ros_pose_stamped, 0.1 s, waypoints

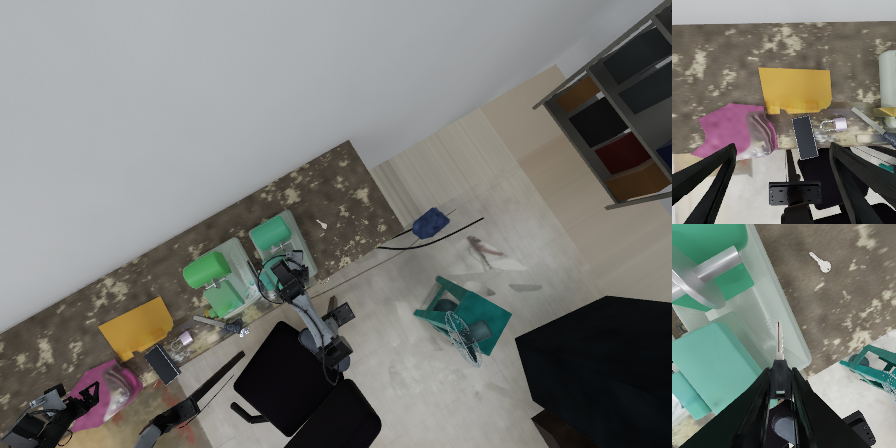R 283 -406 149, 30 -20 -93, -48 -88 3, 23. L 277 441 315, 46 -1 -89, -1 -100 1, 98. Camera 209 -545 1419, 12 -7 -99, -51 -86 0
right_pose: {position: {x: 0.2827, y: -0.4060, z: 0.1492}, orientation: {x: 0.953, y: -0.241, z: 0.175, w: 0.059}}
right_gripper: {position: 0.0231}
left_pose: {position: {x: 0.2770, y: 0.4413, z: 0.3148}, orientation: {x: 0.972, y: -0.007, z: 0.235, w: 0.004}}
left_gripper: {position: 0.0982}

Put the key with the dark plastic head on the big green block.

right_pose: {position: {x: 0.2871, y: -0.3672, z: 0.1758}, orientation: {x: 0.941, y: -0.264, z: 0.202, w: 0.064}}
right_gripper: {position: 0.0000}
left_pose: {position: {x: 0.2769, y: 0.4413, z: 0.3150}, orientation: {x: 0.972, y: -0.007, z: 0.236, w: 0.004}}
